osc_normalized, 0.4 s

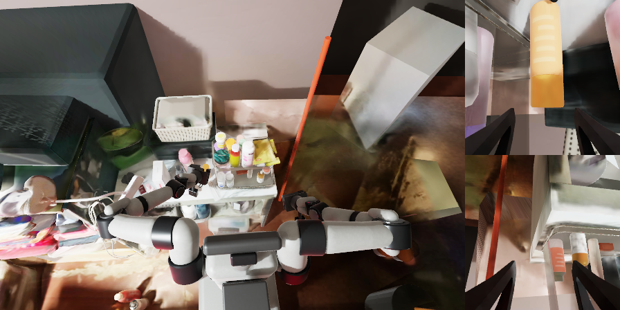R 296 -258 113, 61 11 -79, -17 99 1, 52. L 468 128 118, 70 -34 -62, 44 90 0, 53. Camera -126 28 1225, 51 -3 -86, -8 -100 -1

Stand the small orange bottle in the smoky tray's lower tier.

[0.000, 0.000, 0.000, 0.000, 0.000, 0.000, -0.15, 0.031, 0.001, -0.083, 0.020, 0.024, -0.004, -0.19]
